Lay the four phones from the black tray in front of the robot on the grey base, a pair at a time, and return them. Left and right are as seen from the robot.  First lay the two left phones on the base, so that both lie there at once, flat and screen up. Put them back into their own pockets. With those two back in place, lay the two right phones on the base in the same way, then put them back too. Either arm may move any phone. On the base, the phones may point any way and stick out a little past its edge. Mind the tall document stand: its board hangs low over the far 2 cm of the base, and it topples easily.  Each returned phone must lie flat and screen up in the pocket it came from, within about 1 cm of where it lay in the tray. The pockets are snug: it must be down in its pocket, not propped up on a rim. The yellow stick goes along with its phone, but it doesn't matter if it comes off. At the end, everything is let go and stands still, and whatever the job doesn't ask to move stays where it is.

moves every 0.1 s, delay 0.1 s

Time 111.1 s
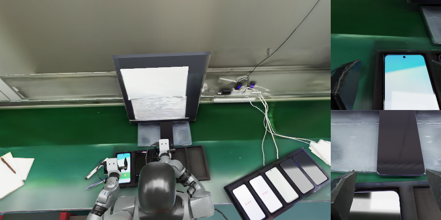C556 R495758363496559581600499506079e534739302 L435751347492542590600504507079e426726260

R492499475
R493501479502499501500
R496503487e503502492 Le500499500
R496505483
R497504489e504501496 Le500500500
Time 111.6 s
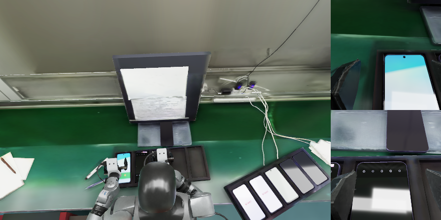C556 R492758354494556583600499508079e535742295 L435751347492542590600504507079e426726260

R496505486
R498504490e503501496 Le500500500
R497505487499499500500
R498504491e503501496 Le500500500
R498505489
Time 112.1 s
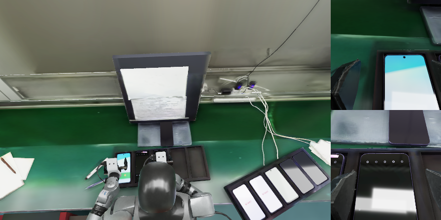C556 R491759350494555583600498508079e536742294 L435751347492542591600504507079e426726260

R499505491
R500504493e502501496 Le500500500
R500505494
R499507493
R499506494e502501495 Le500500500
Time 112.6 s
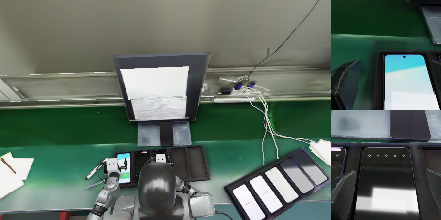C556 R491760348494555583600498509079e536742293 L435751347492542591600504507079e426726260

R500507494
R500508493
R500509493
R500507494e503500497 Le500500500
R500507494
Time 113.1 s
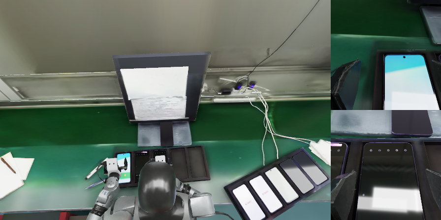C556 R490761346494555583600499509079e537742292 L435751347492542590600504507079e426726260

R500508494499499500500
R500507494
R501506495
R500504496
R500504497
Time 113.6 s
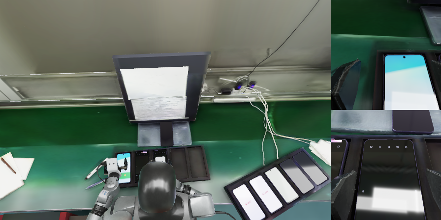C556 R490762345493555583600498510079e538742292 L435751347492542591600504507079e426726260

R500504497
R500504497
R500503497
R500502498
hold
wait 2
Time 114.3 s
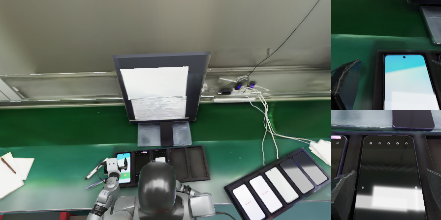C556 R490763344493555583600498509079e538742291 L435751347492542591600504507079e426726260

R500501500
R499502500
R499503500
R500504500
R500504500
R500504500
R501503500
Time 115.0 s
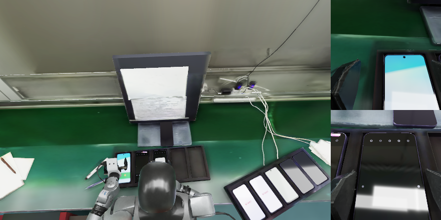C556 R490764344493556583600499509079e538743291 L435751347492542591600504507079e426726260

hold
hold
hold
R500501500500500500460
R501501500500500500460
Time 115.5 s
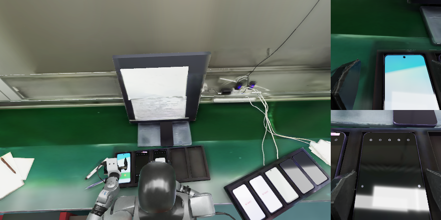C556 R490765344493555583600499509077e538743291 L435751347492542591600504507079e426726260

R501501500500500500460
R501501500499500500460
R501500500499500500460
R501499501500500500490
R501497501
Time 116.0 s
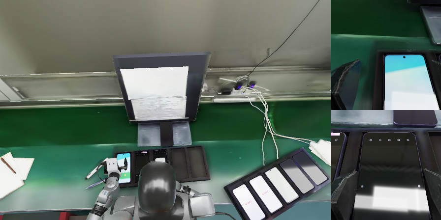C556 R490765344493555583600499509075e538743291 L435751347492542591600504507079e426726260

R500494502502500500490
R500491503
R500488505504501500490
R500485506505501501490
R500482509506501501490
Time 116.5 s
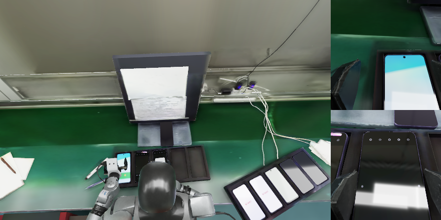C556 R490764344492555583599498511075e538742291 L435751347492542591600504507079e426726260

R499478510507501501490
R502478515505501501490e495499505
R504478520503501502490e494499508
R513481528500501502490
R520487531498501502490
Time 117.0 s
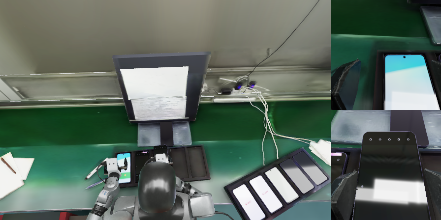C556 R492758350493551586599497510075e537742294 L435751347492542591600504507079e426726260

R520491528497501502490
R521493528497501502490
R523494530496501502490
R524494531496502502490
R525494531495502502490
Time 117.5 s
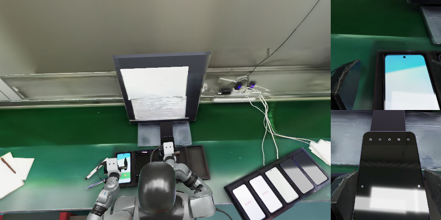C556 R502756363495556583600497509075e542738301 L435751347492542591600504507079e426726260

R525495532495502502490
R524495529496502502490
R524496529495502502490
R524495529495502502490
R523494528496503502490
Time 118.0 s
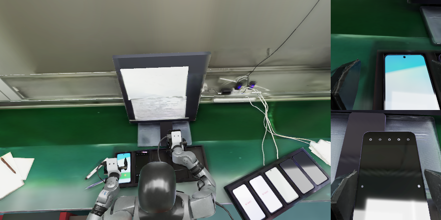C556 R512756374496564577600497508075e546733308 L435751347492542591600504507079e426726260

R519496525497503502490
R515496522498502502490
R513495520499502502490
R511493518
R509492516501502501490
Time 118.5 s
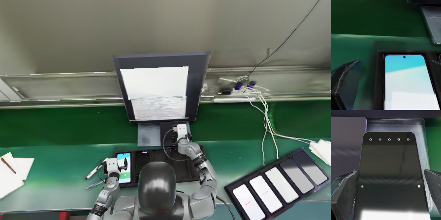C556 R519758382496570572600499506075e547727314 L435751347492542591600504507079e426726260

R506490513
R505490512
R504490512503501501490
R504489513503501501490
R504489513503501501490
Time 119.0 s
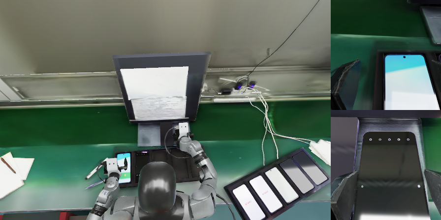C556 R521760384497572570600499506075e547726316 L435751347492542591600504507079e426726260

R504489513503501501490
R504489513503502501490
R503489512503502501490
R502488511503501501490
R500487509504500501490
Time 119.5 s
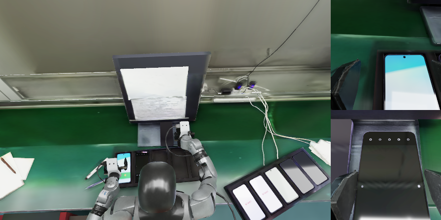C556 R523761386497573569600499505075e546724317 L435751347492542591600504507079e426726260

R499487509504501501490
R500486509504501501490
R500486508504501501490
R500489506503501501490
R500493504
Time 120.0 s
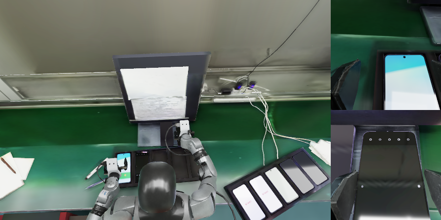C556 R522759387497572570600500505075e546724318 L435751347492542591600504507079e426726260

R499495503
R499497502
hold
hold
hold
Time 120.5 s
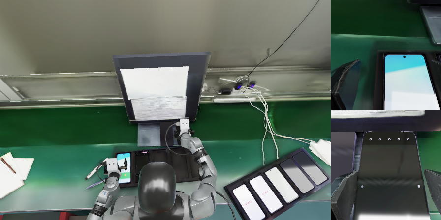C556 R522757389497570571600500505075e546723318 L435751347492542591600504507079e426726260

hold
R500507501
R501513502498500500490
R500516504
R500517505
R500511508
R501506510
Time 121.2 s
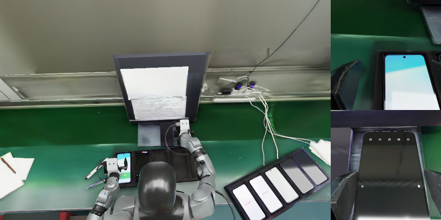C556 R522762390496572570600501504075e544723319 L435751347492542591600504507079e426726260

R500504507
R500505505501500499490
R500505504502499499490
R500504505503499499490
R500505502505499499490
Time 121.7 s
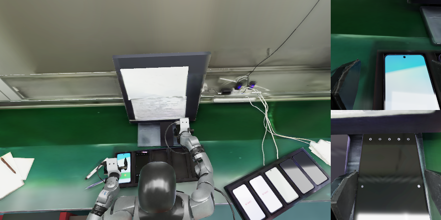C556 R522763394496570571600501504075e542722321 L435751347492542590600504507079e426726260

R499506500508499499490
R498506498510499499490
R498505498508499499490
R498503499504499499490
R498502499
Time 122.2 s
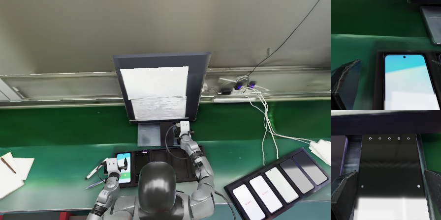C556 R523765394497562578600501504075e543725318 L435751347492542590600504507079e426726260

R498502499
R498502499
R498503498
R499502498
R499502499
hold
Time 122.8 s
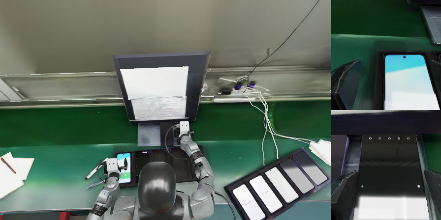C556 R522765394496561579600500504075e542726318 L435751347492542590600504507079e426726260

hold
hold
R500501499500500500514
R500501499500500500505
hold
hold
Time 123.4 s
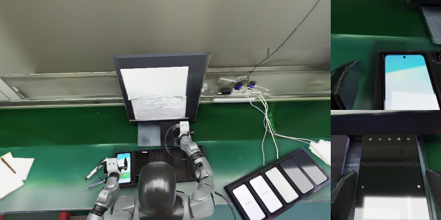C556 R522765394496561579600500504079e543726317 L435751347492542590600504507079e426726260

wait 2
R500497500502499497500
R499492500504497495500
R499490501506496494500
R499489501507496494500
R500494501505498496500
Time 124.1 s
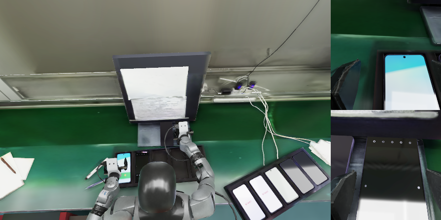C556 R521764393496558582600495508079e543726317 L435751347492542590600504507079e426726260

R501497501503499498500
R502500502
R502502501
R503502501
hold
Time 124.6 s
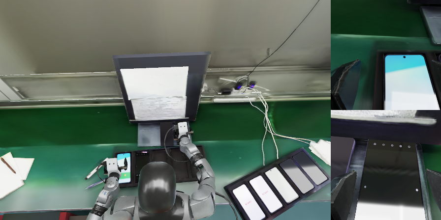C556 R522763394496555584599492510079e544727316 L435751347492542590600504507079e426726260

hold
hold
hold
hold
hold
hold
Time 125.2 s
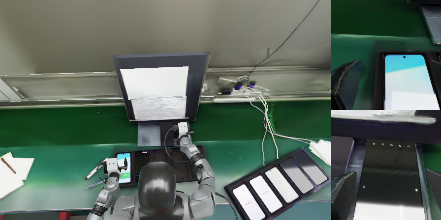C556 R522763394496555584599492509079e544727316 L435751347492542590600504507079e426726260

R500500500
R500501500
R500502500
R500504500
R500504500
R501505499
R502503500
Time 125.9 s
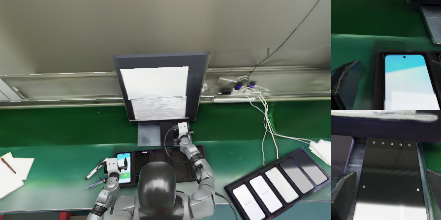C556 R522764394496555584599492509079e543727316 L435751347492542590600504507079e426726260

R502502500
R502503499
R502501499
R502502499499502502500
R502503499499503504500
R501503499499504506500
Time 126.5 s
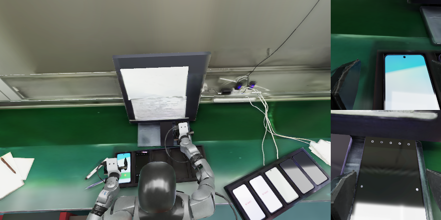C556 R522765394496554584599493509079e543727316 L435751347492542590600504507079e426726260

R500504499499504507500
R501503499499503505500
R501502499500502502500
R501502499
hold
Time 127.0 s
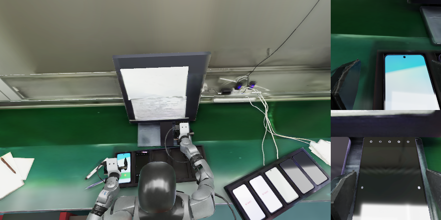C556 R522765394496554584600499505079e543728316 L435751347492542590600504507079e426726260

R500502499
hold
R500501499499500501460
R500501499499500500460
R500501499499500500460
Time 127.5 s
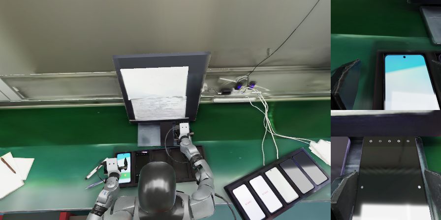C556 R522765394496554584600499505075e543728316 L435751347492542590600504507079e426726260

R500501500500500500460
R500501500500500500460
R500499500498500500490
R500497500
R500496500494500500490
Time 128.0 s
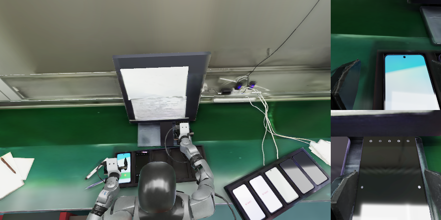C556 R522765394497555583600499505075e543727316 L435751347492542590600504507079e426726260

R500493502492500500490
R500492503490500500490
R501491503490500500490
R501492503490501500490
R501492504491501500490
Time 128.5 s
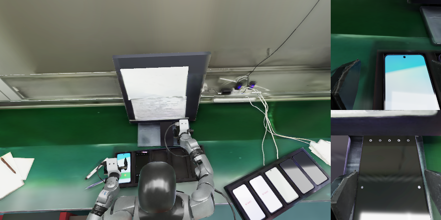C556 R522764394497567574600499505075e542723320 L435751347492542590600504507079e426726260

R501494501495501500490
R500496497
R498496494
R499496493
R499495494
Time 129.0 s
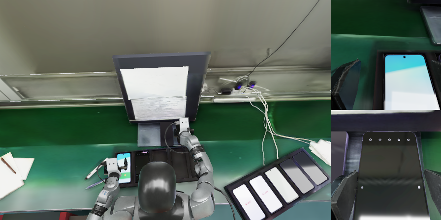C556 R523763392498572569600498504075e542721321 L435751347492542590600504507079e426726260

R499494494
R499490495503500501490
R499486495504500501490
R498481495506500502490
R498477494508500502490
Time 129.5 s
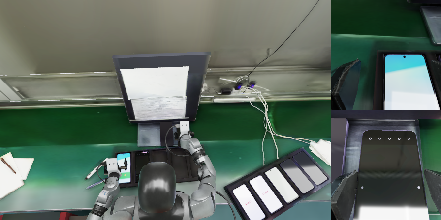C556 R523763388499572569600498505075e545724318 L435751347492542590600504507079e426726260

R490477487507499502490
R482478480506498502490
R474482475505498502490
R471486473506498502490
R472488474506499502490
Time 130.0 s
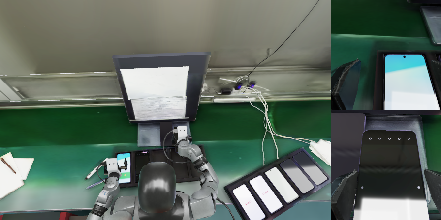C556 R518758378497568573600498506075e547730311 L435751347492542590600504507079e426726260

R473490474506499501490
R471492473506499501490
R471493472506499501490
R481493482505500501490
R481494482505500501490
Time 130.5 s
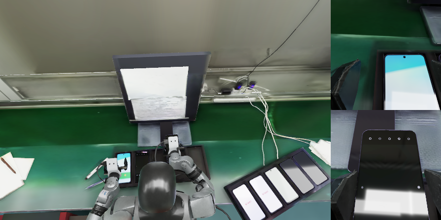C556 R506757365494565576600498509075e543737304 L435751347492542590600504507079e426726260

R478496478505500501490
R472497472505499502490
R480495481505499501490
R483496484505500501490
R484498484504500501490
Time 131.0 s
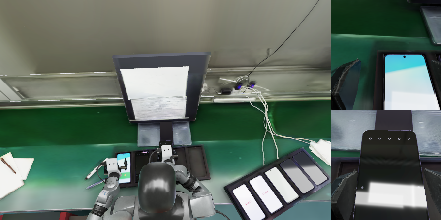C556 R498757355494561579600497509075e539740298 L435751347492542590600504507079e426726260

R483500483504500502490
R486499486504500501490
R490498492503500501490e493503492 Le500500500
R490497493e492503492
R493497495
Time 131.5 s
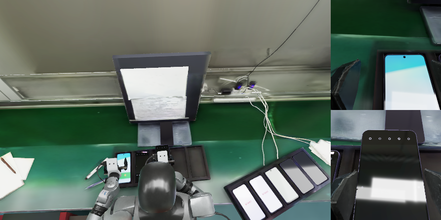C556 R493758349494559581600497509075e536742294 L435751347492542590600504507079e426726260

R494497496e499501498 Le500500500
R494499496
R494499496e501500499 Le500499500
R494501495
R495502495
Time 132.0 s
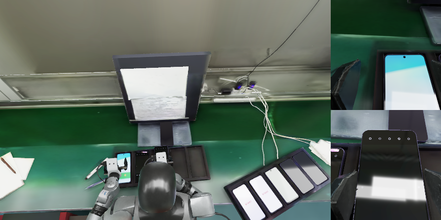C556 R492758348494558581599497510075e536742293 L435751347492542591600504507079e426726260

R496501496e501500498 Le500500500
R496501497502500502490
R495501496
R494501496
R495501497e499500498 Le500500500
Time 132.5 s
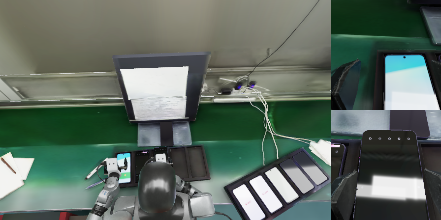C556 R491760347494558581599497510075e536742293 L435751347492542591600504507079e426726260

R495500497
R495499497
R497498498
R497498499
R497498499
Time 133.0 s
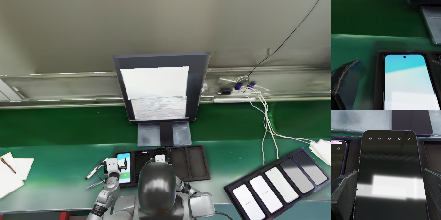C556 R491760346494558581599497510075e536742293 L435751347492542591600504507079e426726260

R497498499
R498499499
R498499499
hold
hold
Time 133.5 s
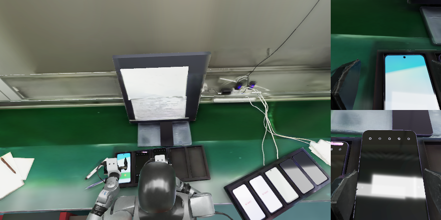C556 R490760346493557582600498509075e536742293 L435751347492542591600504507079e426726260

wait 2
R500500500499500500490
R500500500498500499490
R500502500
R500503501500500499490
R500504501
R501505501
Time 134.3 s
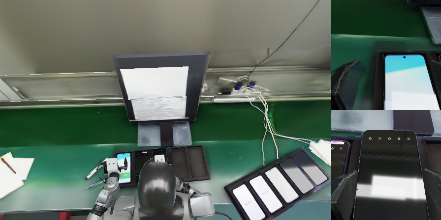C556 R490760346494558581600498510075e535742293 L435751347492542591600504507079e426726260

R501506500
R501504500e503500500 Le500500500
R502504500
R502505499
R501505498
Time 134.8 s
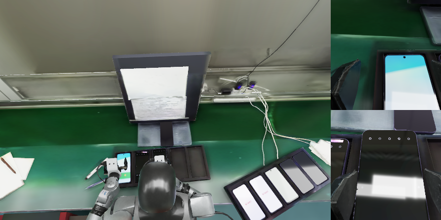C556 R490762346494557582600498510075e536742292 L435751347492542591600504507079e426726260

R501504498e502500499 Le500500500
R502504499498500499490
R502505499497500499490
R502507499496500499490
R502507500496500499490
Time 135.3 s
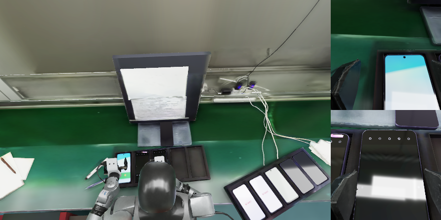C556 R489763345493559580599498510075e536742292 L435751347492542591600504507079e426726260

R502505501497500499490
R501503501
hold
hold
hold
R500501500499500500514
